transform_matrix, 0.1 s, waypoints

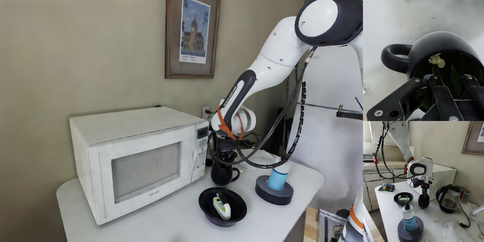R 474 -179 85, -2 0 -100, 64 77 -1, 22. Camera 173 548 544, 59 -76 -28, -78 -62 4
matrix: -0.772 0.635 -0.018 0.474 0.635 0.772 0.000 -0.179 0.014 -0.011 -1.000 0.085; gripper: 0.022

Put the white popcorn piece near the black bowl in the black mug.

matrix: -0.772 0.635 -0.006 0.474 0.635 0.772 0.001 -0.185 0.006 -0.003 -1.000 0.121
